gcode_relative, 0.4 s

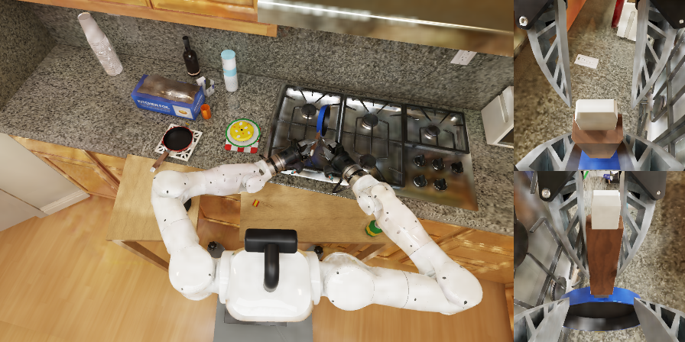R 512 -219 169, 85 46 -24, 17 19 97, 50. L 524 -176 162, 50 -86 7, -16 -18 -97, 22. Camera -111 20 1102, 47 3 -88, 3 -100 -1

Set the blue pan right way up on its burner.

T1 G91 G1 X24.1 Y11.9 Z-6.9 A-0.1 B0.7 C0.6 S49.8
T2 G91 G1 X-0.5 Y-0.3 Z0.5 A-0.2 B0.1 C-0.1 S0.0
